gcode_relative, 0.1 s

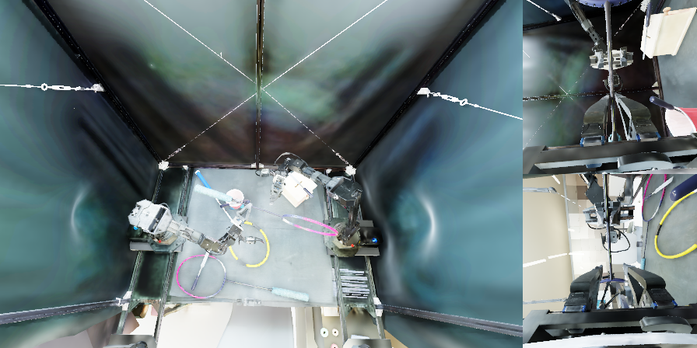R 104 -75 280, -90 42 -6, 6 -1 -100, 38. L 80 25 286, 80 -59 8, 12 2 -99, 6. Camera -234 -14 1242, 45 -1 -89, 2 -100 2

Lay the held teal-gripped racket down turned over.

T1 G91 G1 X0.0 Y0.0 Z0.0 A0.0 B0.0 C0.0 S38.4
T2 G91 G1 X0.0 Y0.0 Z0.0 A0.0 B0.0 C0.0 S0.0
